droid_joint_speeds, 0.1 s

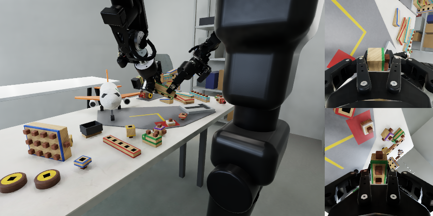R joints 74 -28 -19 87 110 -5 -16, 330 -1 135, 11 80 -59, -69 49 53, 32. L joints -92 24 39 -91 2 -7 -8, 371 24 156, 25 -69 -68, 8 -69 72, 44. Camera -131 587 296, 62 -73 -29, -77 -64 0

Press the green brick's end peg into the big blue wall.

[0.04, -0.05, 0.01, 0.02, 0.01, -0.02, -0.02, 0.41, 0.00, -0.01, 0.00, 0.00, 0.00, 0.00, 0.01, 1.00]
